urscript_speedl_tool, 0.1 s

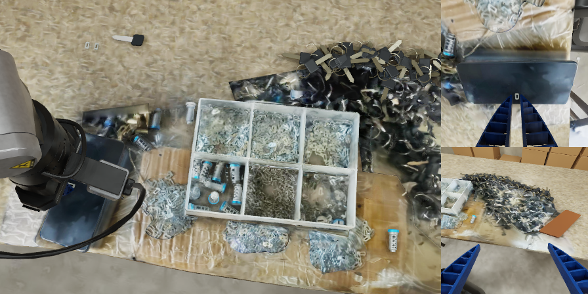R 476 688 -68, -4 59 81, 100 -3 7, 102. L -185 840 176, 6 100 -4, -25 -2 -97, 12. Camera 875, 5 96 27, 100 -5 0

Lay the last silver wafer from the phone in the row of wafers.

speedl(in_tool([0.000, 0.000, 0.000, 0.00, 0.00, 0.00]), a=5) # right
rq_move(0) # right
speedl(in_tool([-0.001, 0.001, 0.018, 0.00, 0.00, 0.00]), a=5) # left
rq_move(227) # left
